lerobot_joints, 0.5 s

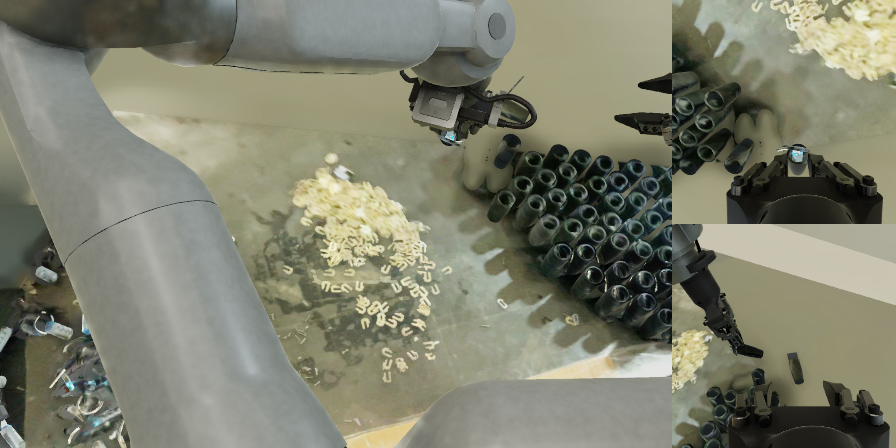R joints 44 3 -89 118 72 -26 -19, 474 -195 155, 49 59 -64, 76 -65 -1, 60. L joints 139 66 -87 -96 31 -27 39, 498 -6 50, 19 -22 -96, 37 92 -14, 23. Camera -2 219 839, 43 -9 -90, -4 -100 7
{"right_j1.pos": 44.5, "right_j2.pos": 2.6, "right_j3.pos": -89.2, "right_j4.pos": 118.1, "right_j5.pos": 72.3, "right_j6.pos": -26.3, "right_j7.pos": -18.7, "right_grip.pos": 67, "left_j1.pos": 138.8, "left_j2.pos": 66.2, "left_j3.pos": -87.4, "left_j4.pos": -96.4, "left_j5.pos": 30.5, "left_j6.pos": -26.5, "left_j7.pos": 38.7, "left_grip.pos": 26}

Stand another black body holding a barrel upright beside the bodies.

{"right_j1.pos": 44.5, "right_j2.pos": 2.6, "right_j3.pos": -89.2, "right_j4.pos": 118.1, "right_j5.pos": 72.3, "right_j6.pos": -26.3, "right_j7.pos": -18.7, "right_grip.pos": 68, "left_j1.pos": 139.8, "left_j2.pos": 78.7, "left_j3.pos": -89.5, "left_j4.pos": -76.6, "left_j5.pos": -11.9, "left_j6.pos": -27.1, "left_j7.pos": 61.5, "left_grip.pos": 0}
